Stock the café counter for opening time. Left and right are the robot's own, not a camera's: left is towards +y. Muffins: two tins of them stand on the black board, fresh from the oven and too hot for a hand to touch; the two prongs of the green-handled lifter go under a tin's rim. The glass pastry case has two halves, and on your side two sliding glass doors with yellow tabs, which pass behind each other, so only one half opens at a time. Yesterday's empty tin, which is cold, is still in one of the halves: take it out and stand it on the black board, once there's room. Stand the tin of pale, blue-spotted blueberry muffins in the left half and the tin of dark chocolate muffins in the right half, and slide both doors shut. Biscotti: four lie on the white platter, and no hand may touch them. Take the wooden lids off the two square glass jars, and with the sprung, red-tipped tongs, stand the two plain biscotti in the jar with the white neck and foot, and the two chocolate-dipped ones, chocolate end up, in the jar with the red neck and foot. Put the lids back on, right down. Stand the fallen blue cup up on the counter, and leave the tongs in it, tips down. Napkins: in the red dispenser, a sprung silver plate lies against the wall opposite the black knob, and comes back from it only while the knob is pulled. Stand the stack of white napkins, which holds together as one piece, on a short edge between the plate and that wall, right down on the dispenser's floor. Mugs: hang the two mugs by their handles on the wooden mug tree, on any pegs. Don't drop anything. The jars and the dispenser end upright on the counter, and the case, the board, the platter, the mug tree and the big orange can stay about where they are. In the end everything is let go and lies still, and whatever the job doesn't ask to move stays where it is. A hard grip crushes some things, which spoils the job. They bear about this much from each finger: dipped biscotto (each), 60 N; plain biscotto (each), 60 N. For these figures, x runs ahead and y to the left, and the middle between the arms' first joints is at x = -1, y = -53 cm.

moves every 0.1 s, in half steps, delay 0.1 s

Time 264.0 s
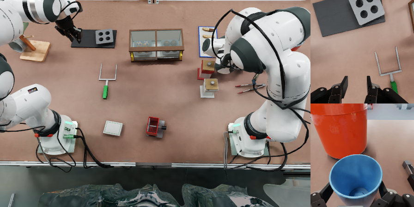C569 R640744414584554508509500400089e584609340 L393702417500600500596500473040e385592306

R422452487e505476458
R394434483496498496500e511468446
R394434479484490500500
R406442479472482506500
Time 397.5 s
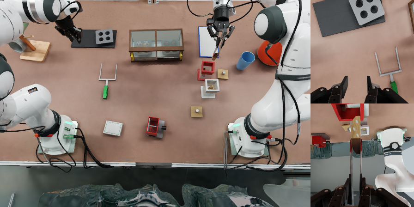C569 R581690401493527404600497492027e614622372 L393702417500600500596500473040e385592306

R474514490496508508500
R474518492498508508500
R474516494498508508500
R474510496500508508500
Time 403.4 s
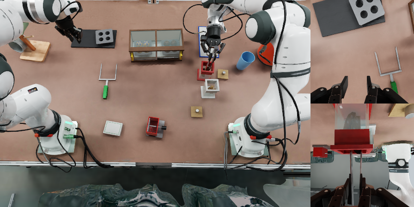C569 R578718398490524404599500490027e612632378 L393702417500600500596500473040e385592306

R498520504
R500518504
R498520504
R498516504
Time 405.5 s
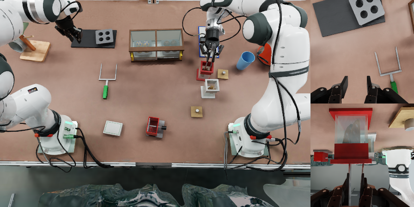C569 R578724399490526404599500490032e611635379 L393702417500600500596500473040e385592306

R500492496
R500492496
R500494496
R500496498
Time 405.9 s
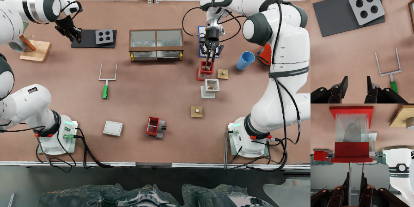C569 R578723398490525404599501489032e611635379 L393702417500600500596500473040e385592306

hold
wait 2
R500498498500500498493
R500498498500500498493
R500498498500500498494
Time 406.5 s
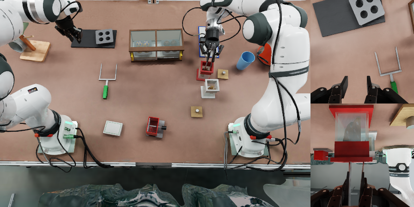C569 R578723398490524404599501489028e611635379 L393702417500600500596500473040e385592306

hold
hold
hold
hold
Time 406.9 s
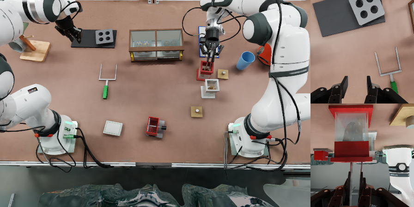C569 R578723398490524404599500489028e611635379 L393702417500600500596500473040e385592306

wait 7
R504494500504500500500
R508490500508500500500
R506490502514500498500
R504492506518500498500
R504498506516500498500
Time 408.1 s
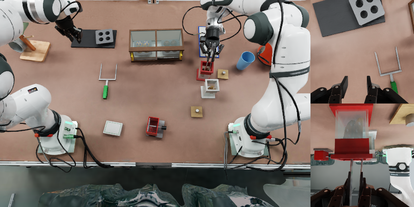C569 R578721399489527404599500489028e611633378 L393702417500600500596500473040e385592306

R506502502512500498500
R506510500508498498500
R502516502506498498500
R500518502
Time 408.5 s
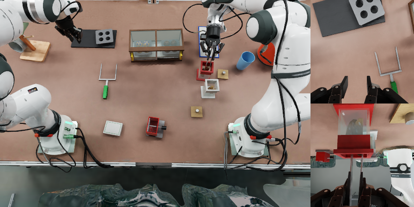C569 R577719399489530405599501488028e611630376 L393702417500600500596500473040e385592306

R498518504
R498516506
R500516506
R502516506
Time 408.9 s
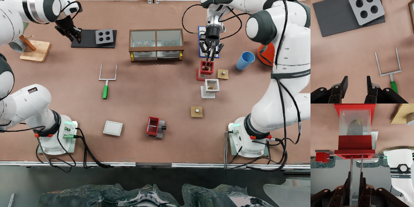C569 R576720398489531405599500489028e611630376 L393702417500600500596500473040e385592306

R504516508
R504514508
R504514508
R504512506
R504512504
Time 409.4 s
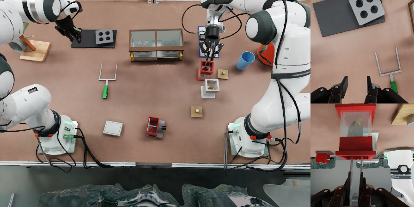C569 R576720399489532406599501489028e611630376 L393702417500600500596500473040e385592306

R506510504
R506508504
R504506502
R502504502
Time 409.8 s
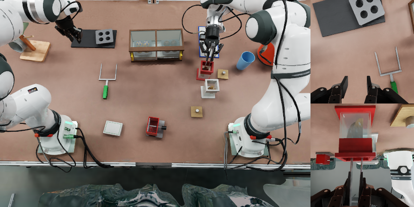C569 R576721399489532406599500489028e611630376 L393702417500600500596500473040e385592306

hold
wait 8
R500498502500500500505
R500498502500500500505
R500498502500500500505
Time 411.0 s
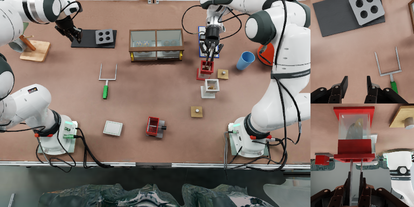C569 R577722399490533406599499489030e610630376 L393702417500600500596500473040e385592306

hold
hold
hold
hold
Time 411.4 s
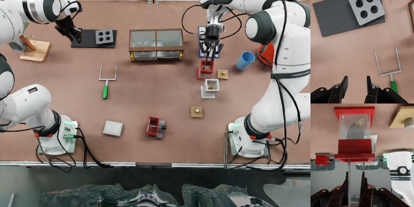C569 R577722399490533406599500489033e610630376 L393702417500600500596500473040e385592306

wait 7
R500482498
R500462498
R498446498
R498434498
R496426496
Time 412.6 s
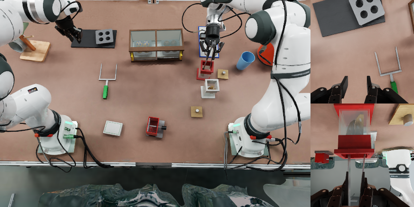C569 R577718400491532406600500490033e610630376 L393702417500600500596500473040e385592306

R496422494
R514414496506500500500
R530406496510496500500
R560426499514488502500
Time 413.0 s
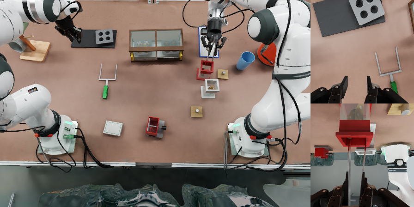C569 R578708401492532406600501492033e611625374 L393702417500600500596500473040e385592306

R582446503518482504500
R594466503518478506500
R570480497512486506500
R570486493512484506500
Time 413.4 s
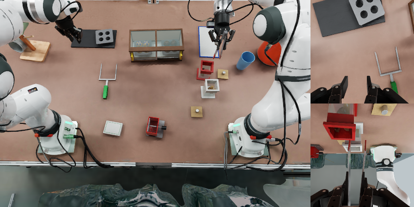C569 R590702404502540409600502503033e613621371 L393702417500600500596500473040e385592306

R578488493512482506500
R592488493514476506500
R568488491512484506500
R568488491514482506500
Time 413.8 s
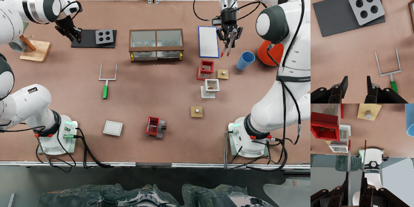C569 R601701405510543410599503512033e614619369 L393702417500600500596500473040e385592306

R576490493514480506500
R590490495516474506500
R568492489512482506500
R570492489512480506500
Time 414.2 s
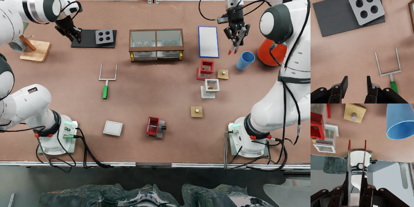C569 R612700407519547414597503523033e615616367 L393702417500600500596500473040e385592306

R578492491512478506500
R592492495512472506500
R568492489510480506500
R570494489510478506500
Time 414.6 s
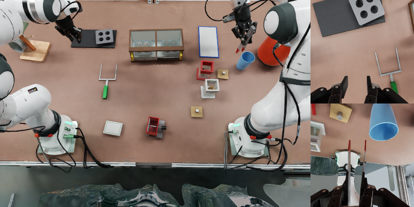C569 R623699409528551418594503534033e617613365 L393702417500600500596500473040e385592306

R570494489510478504500
R572496491508476504500
R564496489508478504500
R550498487506484504500
